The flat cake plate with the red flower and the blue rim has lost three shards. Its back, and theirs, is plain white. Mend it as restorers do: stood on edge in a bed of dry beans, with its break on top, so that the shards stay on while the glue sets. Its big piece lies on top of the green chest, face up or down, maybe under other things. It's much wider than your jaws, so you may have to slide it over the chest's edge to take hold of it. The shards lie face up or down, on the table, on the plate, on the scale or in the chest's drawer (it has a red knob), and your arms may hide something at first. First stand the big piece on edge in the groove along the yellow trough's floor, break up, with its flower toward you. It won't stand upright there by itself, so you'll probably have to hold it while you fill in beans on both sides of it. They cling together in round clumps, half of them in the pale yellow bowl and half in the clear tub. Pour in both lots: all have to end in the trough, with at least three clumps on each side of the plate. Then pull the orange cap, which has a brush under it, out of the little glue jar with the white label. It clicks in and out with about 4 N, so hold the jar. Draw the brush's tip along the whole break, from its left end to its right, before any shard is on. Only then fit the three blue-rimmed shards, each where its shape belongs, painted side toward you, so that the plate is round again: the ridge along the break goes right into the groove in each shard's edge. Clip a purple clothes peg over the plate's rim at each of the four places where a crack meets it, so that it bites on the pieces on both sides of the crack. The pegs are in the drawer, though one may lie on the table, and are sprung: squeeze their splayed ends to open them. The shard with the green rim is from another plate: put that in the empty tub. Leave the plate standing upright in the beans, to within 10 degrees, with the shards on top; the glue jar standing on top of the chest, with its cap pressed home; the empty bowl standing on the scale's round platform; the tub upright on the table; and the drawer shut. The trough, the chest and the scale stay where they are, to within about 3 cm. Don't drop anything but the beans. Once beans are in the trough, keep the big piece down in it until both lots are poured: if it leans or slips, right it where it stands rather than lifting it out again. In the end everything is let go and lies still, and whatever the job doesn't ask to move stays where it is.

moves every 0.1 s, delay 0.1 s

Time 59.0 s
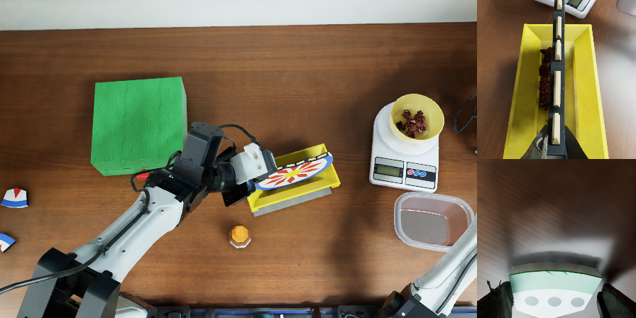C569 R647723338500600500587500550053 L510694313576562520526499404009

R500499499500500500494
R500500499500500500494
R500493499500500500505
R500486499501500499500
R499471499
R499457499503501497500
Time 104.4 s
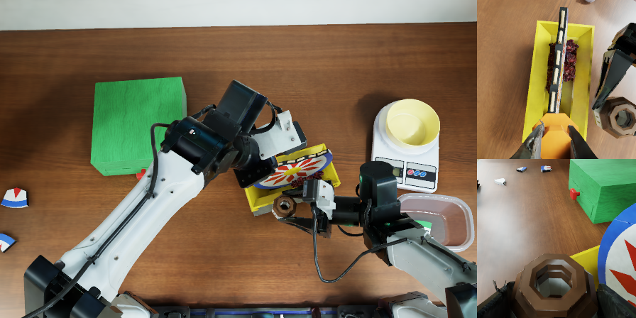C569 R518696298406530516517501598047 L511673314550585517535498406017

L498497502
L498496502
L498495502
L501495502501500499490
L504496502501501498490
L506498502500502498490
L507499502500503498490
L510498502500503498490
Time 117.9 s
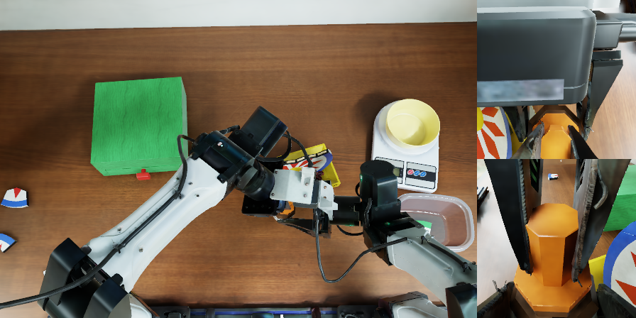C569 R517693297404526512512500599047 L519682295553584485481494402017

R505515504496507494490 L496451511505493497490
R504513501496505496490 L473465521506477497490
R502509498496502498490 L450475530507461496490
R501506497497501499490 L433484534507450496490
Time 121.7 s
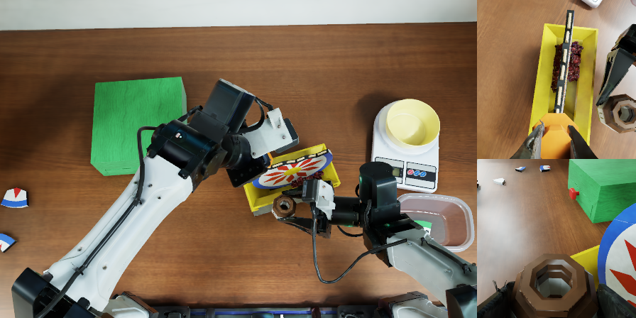C569 R518696298406530517518501598047 L509671315553582520536499407017

L506503502
L507503501499502500490
L506502501
L506503502
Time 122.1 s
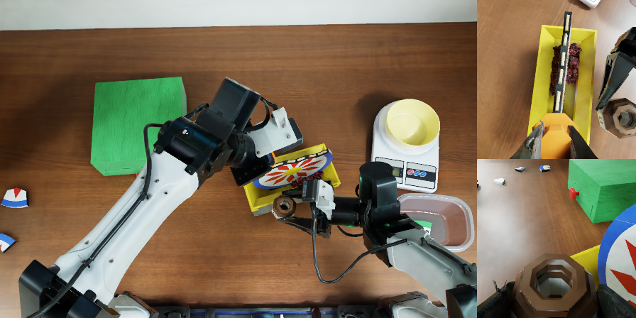C569 R518696298406530517518501598047 L511672315553583519535499406017

L506504501499502500490
L506504501
L506504501
L507503502499502500490
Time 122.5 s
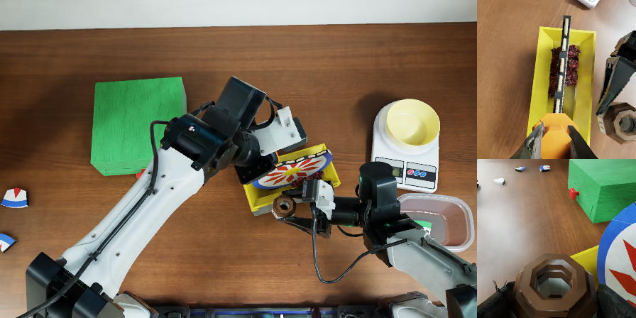C569 R518696298406530517518501598047 L512673316552584517534498406017

L506503502
L507501502
L507499501500502499490
L507498501
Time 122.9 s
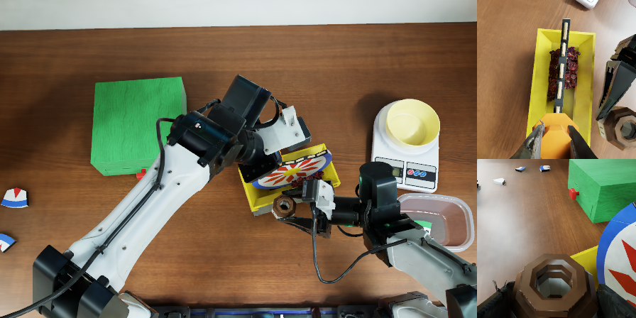C569 R518696298406530517518501598047 L515673316552584516533498406017

L507499501500502499490
L508499501500503499490
L507499501
L507499500
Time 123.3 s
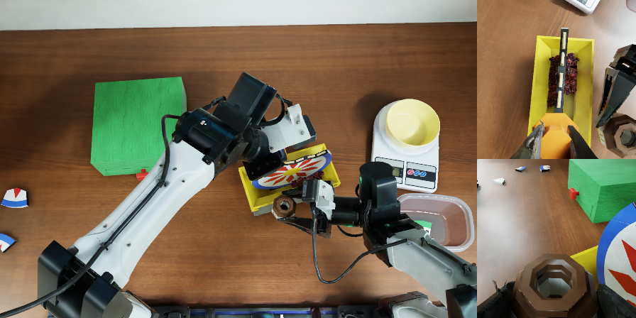C569 R518696298406530517518501598047 L516673317553583516532498405017

L508499500500503499490
L507499500
L507499500
L508499500500503499490
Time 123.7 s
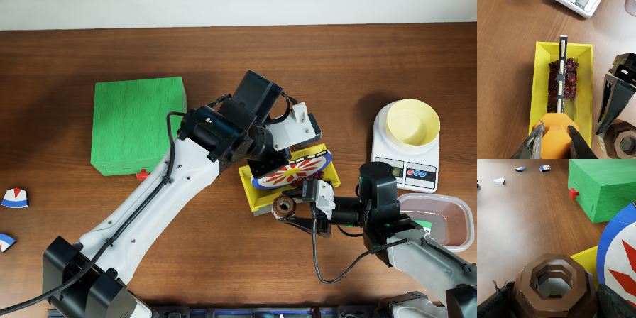C569 R518696298406530517518501598047 L518672318553583516531498405017

L508499500
L507501500
L508503500
L507503500
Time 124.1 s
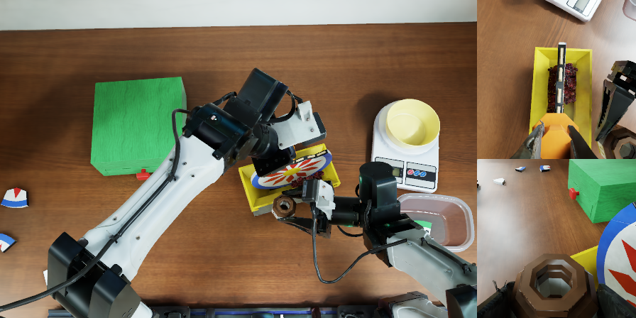C569 R518696298406530517518501598047 L520672318554583515529499404017

L508503501500502500490
L508502503500502500490
L507502503
L507503502500502500490
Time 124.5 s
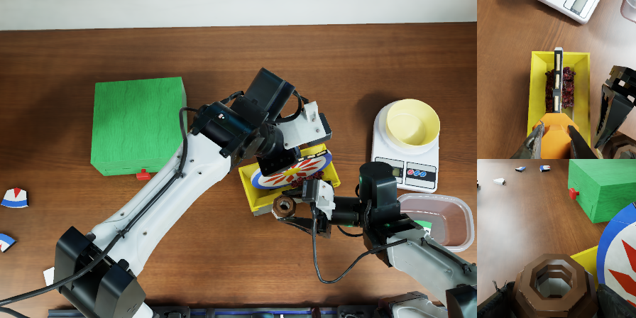C569 R518696298406530517518501598047 L523673318554583514528498404017

L507503502
L507503501
L507503502500502500490
L508503503
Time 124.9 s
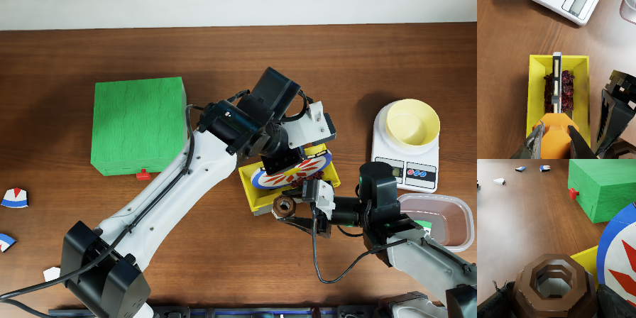C569 R518696298406530517518501598047 L525674319554583513527498404017

L507503503
L506501501500502500490
L507499502501502499490
L508497503
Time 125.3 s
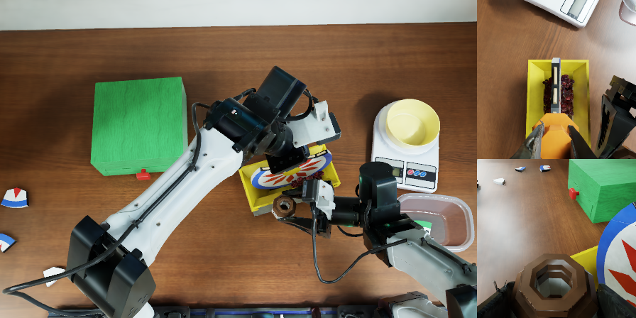C569 R518696298406530517518501598047 L527674319554583513526498403017

L508498502501502499490
L509499502
L508499501501503499490
L509499501
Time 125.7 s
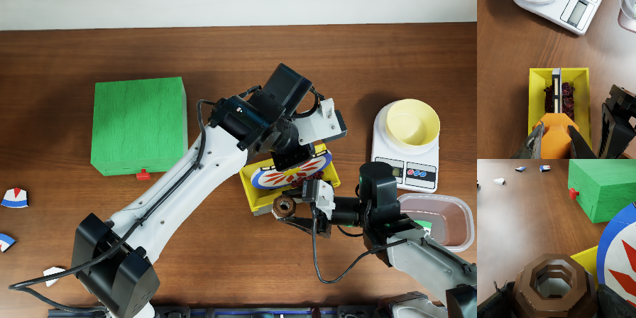C569 R518696298406530517518501598047 L529673320555583513524499403017

L508499502
L509500502501502499490
L508503502
L509504502500502500490
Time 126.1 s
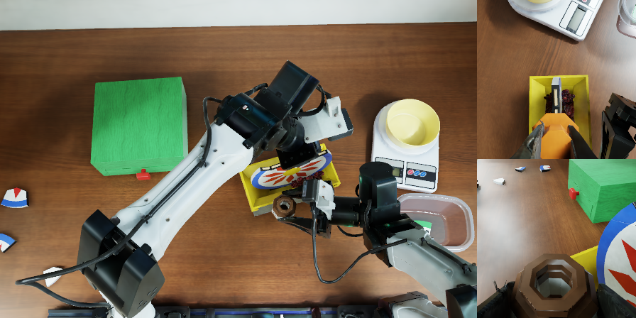C569 R518696298406530517518501598047 L532672321555582513523500403017

L510503503
L510503503500503499490
L509503503
L509503503
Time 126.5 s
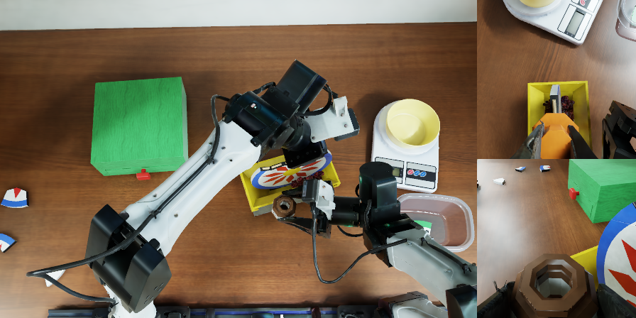C569 R518696298406530517518501598047 L535673322556582512522500402017

L510503501
L510501500500503499490
L509500501501503499490
L509499502501503499490
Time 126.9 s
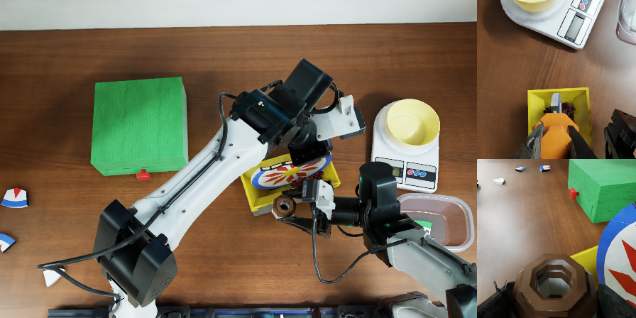C569 R518696298406530517518501598047 L537673322556582512520500402017

L509498501
L509499501501503499490
L509499500501503499490
L508499501501502499490
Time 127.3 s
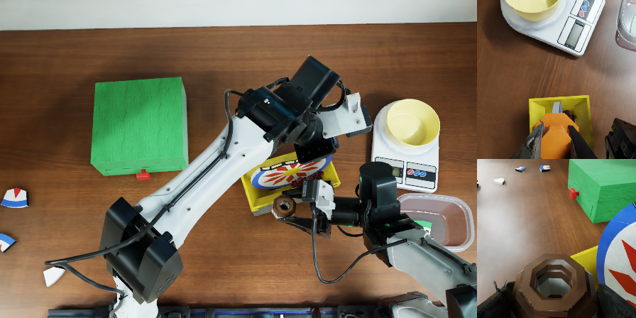C569 R518696298406530517518501598047 L540672323557581512519501402017

L509499502501502498490
L509501502
L510502502501503499490
L508502502
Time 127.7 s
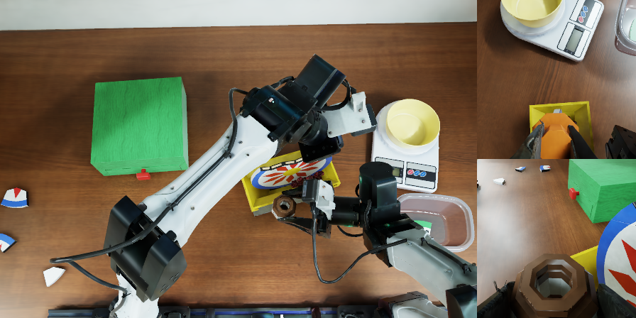C569 R518696298406530517518501598047 L542671323558581512518502402017

L505502501
L503501500
L502501500
L502501501
L502501500
L502501500
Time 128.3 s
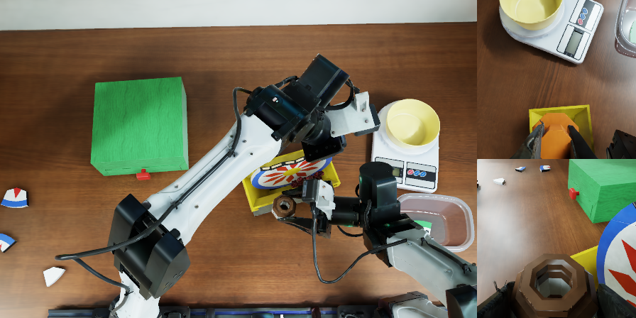C569 R518696298406530517518501598047 L543672323558581512517502402017

L502501500
L502501500
hold
hold
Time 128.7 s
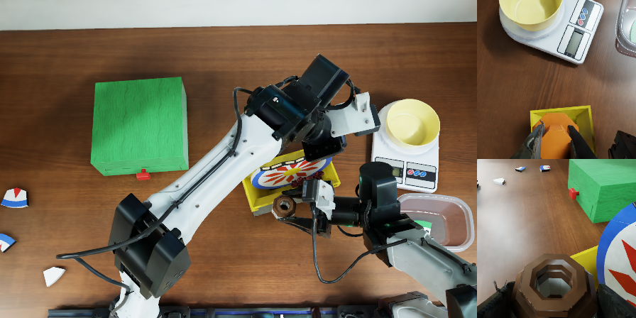C569 R518696298406530517518501598047 L544672324558580512516503401017

hold
hold
hold
hold
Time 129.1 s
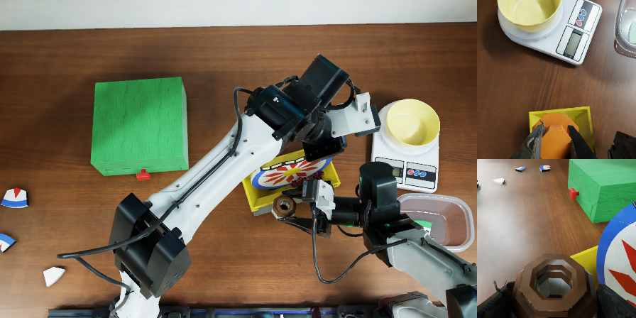C569 R518696298406530517518501598047 L544672323559580511516502401017

L500493500
L500486500
L490476491499501500490
L480470482499503501490
L472469475500504500490
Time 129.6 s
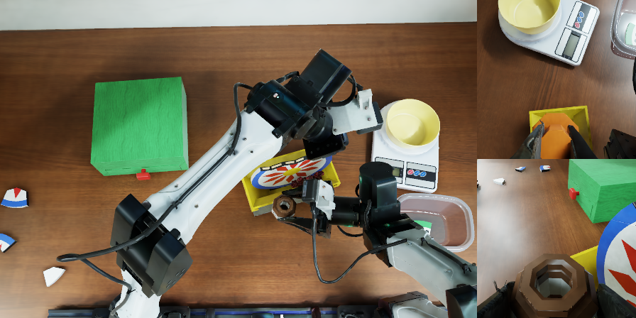C569 R518696298406530517518501598047 L543670322557581509515500401017

L469460473503505497490
L465458468503505497490
L469473475501504499490
L469483478500503500490
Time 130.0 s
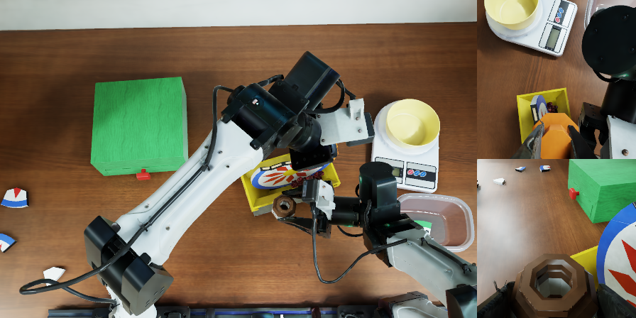C569 R518696298406530517518501598047 L536659313559581506509501400017

L466488476499504502490
L461485471498504502490
L469483477500503500490
L468485475500505500490
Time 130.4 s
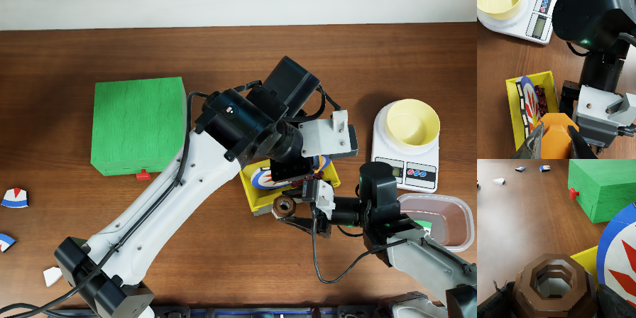C569 R518696298406530517518501598047 L528655306558582502504500400017

L465492471499507501490
L470496476499506501490
L480510482499508501490
L486524485498510502490
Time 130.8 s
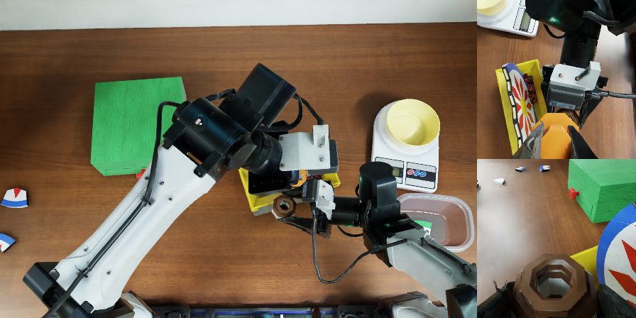C569 R518696298406530517518501598047 L520653299557582499498500400017

L489526489498508502490
L493523494499507501490
L496519496500506500490
L496520497499505500490
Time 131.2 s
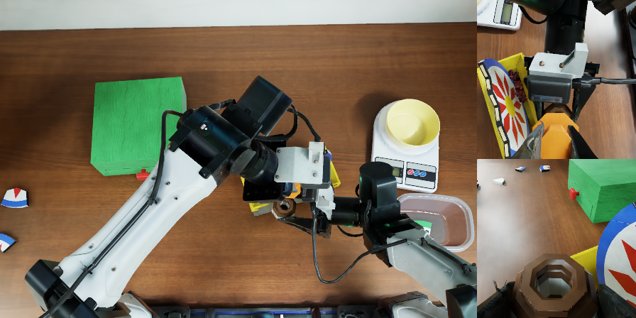C569 R518696298406530517518501598047 L519661297555583492488498401017

L496519497499504501490
L496518497498503501490
L496516498498502501490
L496514498497501502490
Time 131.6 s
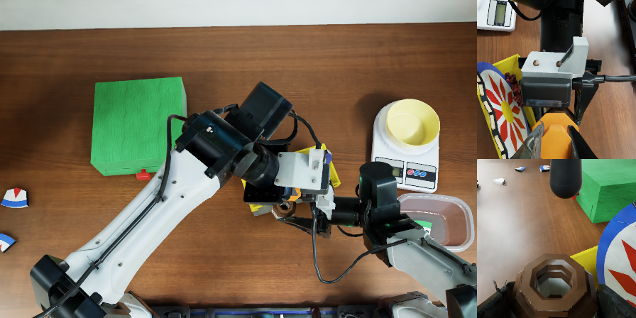C569 R518696298406530517518501598047 L520665297555583490483499401017

L496514498497501502490
L496515498497501502490
L496516498497501502490
L496517497497502502490
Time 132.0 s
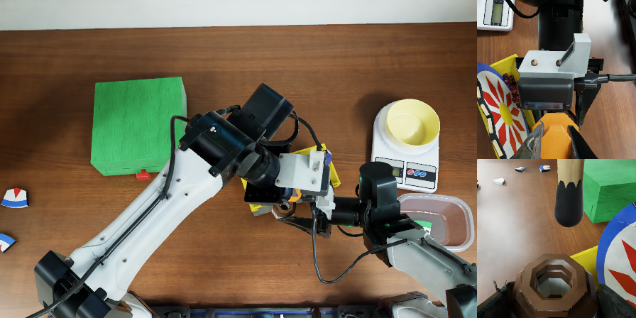C569 R518696298406530517518501598047 L520667297555583489482499402017

L496515497497501502490
L495512497497501502490
L495509497497500501490
L495508497497500501490
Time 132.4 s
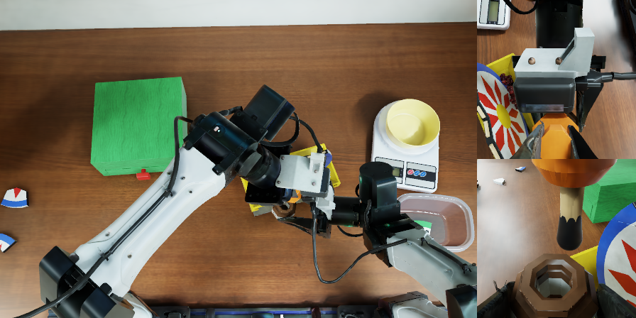C569 R518696298406530517518501598047 L521669297554583488480499402017

L495508497497499501490
L494508497497499502490
L495505498
L496502500
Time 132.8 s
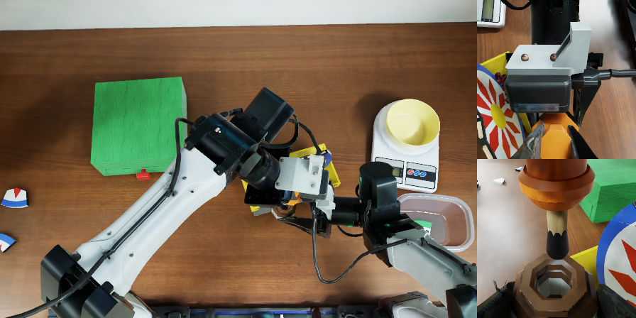C569 R518696298406530517518501598047 L520671297554583486480497402017

L497501500
L498501499
hold
hold
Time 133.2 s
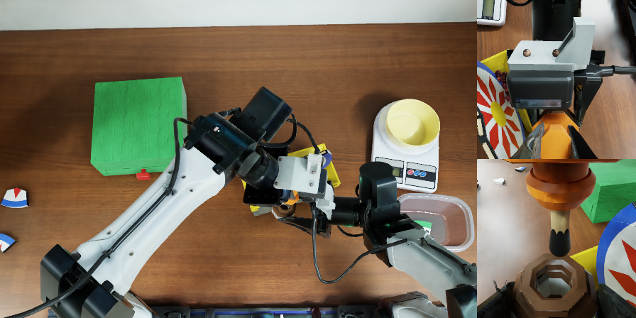C569 R518696298406530517518501598047 L520671297553583486480497402017

hold
hold
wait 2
L500504500
L500508500
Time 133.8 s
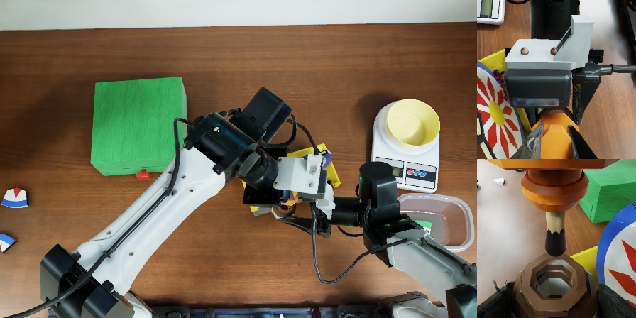C569 R518696298406530517518501598047 L519671297553584486480496402017

L500515500
L501518502
L501519501
L501516501
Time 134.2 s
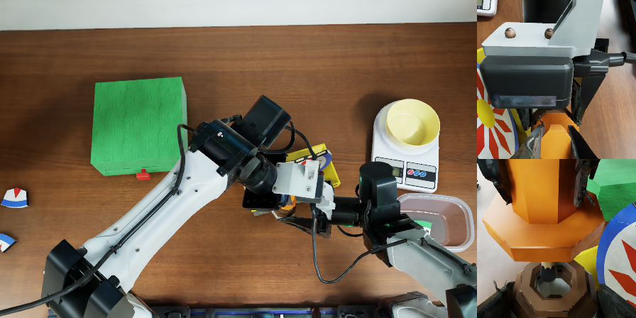C569 R518696298406530517518501598047 L519679296552584484480494402017

L501510501
L501507502
L501505502
L500503501
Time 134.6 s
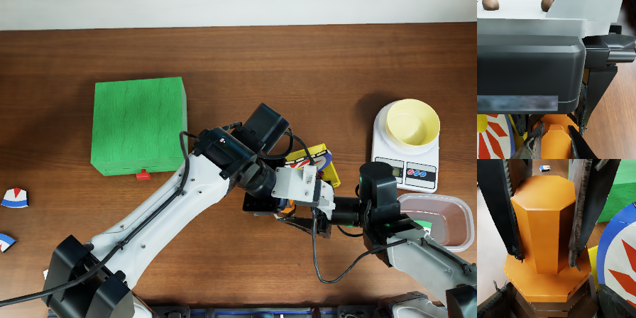C569 R518696298406531517518501598047 L519683296552584485480494402017

L500504500
L500505500
L500506500
R499498500 L499507499
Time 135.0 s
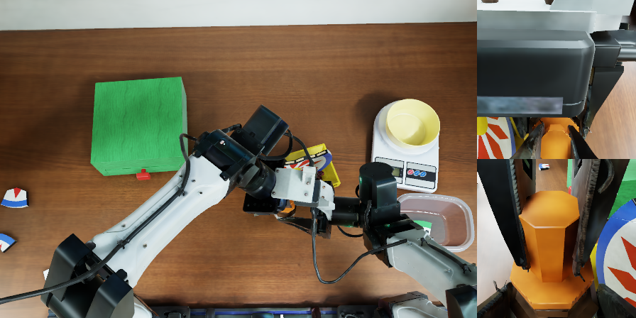C569 R518696298407531518519501598047 L520684296553583485480495402017

R499497500 L499509499
R499497500 L499506499
R499497501 L499503500
R499497500 L499503500
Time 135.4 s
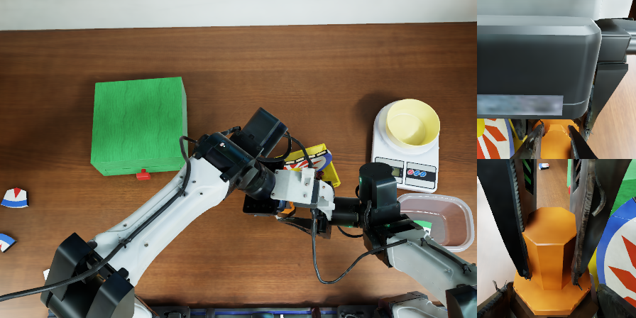C569 R518697298407531517519501598047 L520686296554583485480495402017

R499497500 L499503500
R500497500 L499503500
R500498500 L499503500
R499497500 L499503500
R499497500 L499503500
R499498500 L499503500
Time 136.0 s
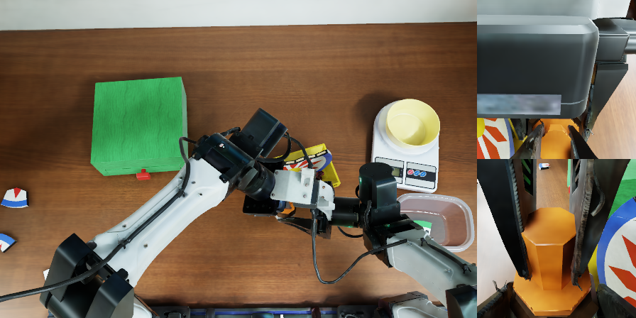C569 R518697298407531517519502598047 L520686296554583486480496402017

R499497500 L499502500
R499498500 L499500500
R500498501 L499498500
R500498501501499501530 L499496500
R499498500501499501530 L499495501
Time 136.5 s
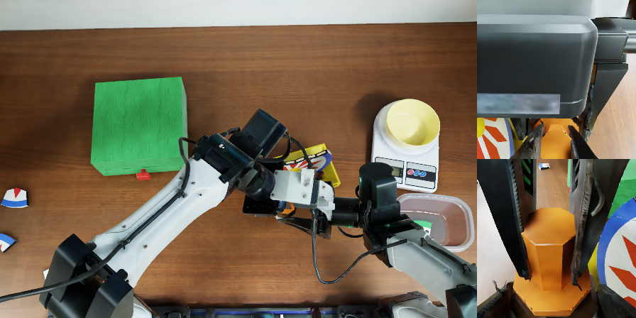C569 R518696298406531517518502598053 L519686296554583486480496402017

R500501501500500500517 L501494502
R502507501498502498500 L503493503
R502507502498503497500 L503492503
R502507502498503497500 L503492503
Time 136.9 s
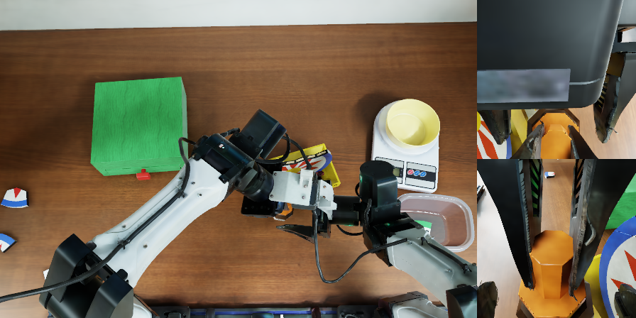C569 R517694297405528514515500599075 L519686296552584485481495402017

R508505501498503497500 L504492503
R514502500499502498500 L504492503
R525493499 L504492503
R533485497505499501500 L504492504
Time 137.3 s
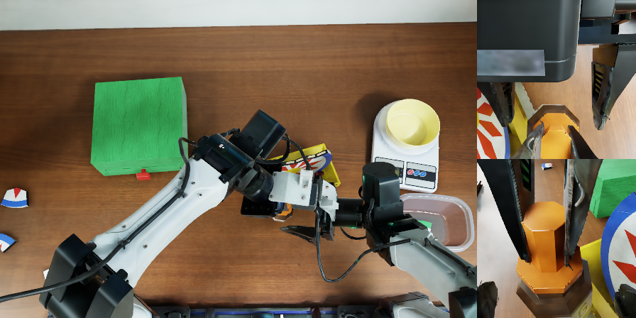C569 R521697297407532516519507598075 L518687296552584485481494402017

R529481498510497502500 L498487504502498498490
R520480501515495503500 L491484503501497499490
R509485501516495502500 L474473503501494499490
R503491501513496502500 L461459507503490497490
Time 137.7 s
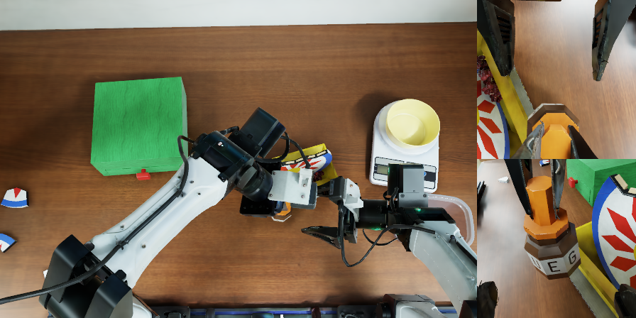C569 R530693296407533516520509597075 L516685295551585484482492402017

R500495500507497502500 L453455518506488496490
R500496500504498502500 L451460527507488495490
R500496500 L450478539505488496490
R500497500 L450491545503488497490
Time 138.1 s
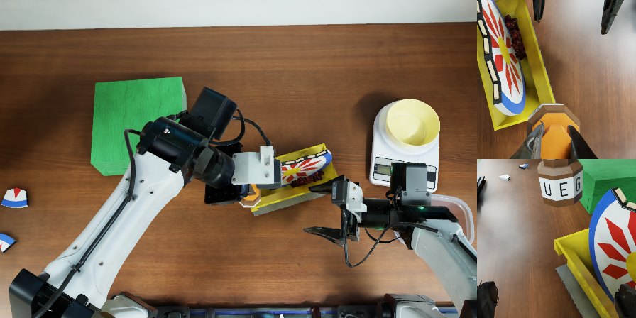C569 R530692296407532516517501598075 L500674302552585494499494400017

R500497500 L452498549503489497490
L453503550502489497490
L453504550501489497490
L452503550501489497490
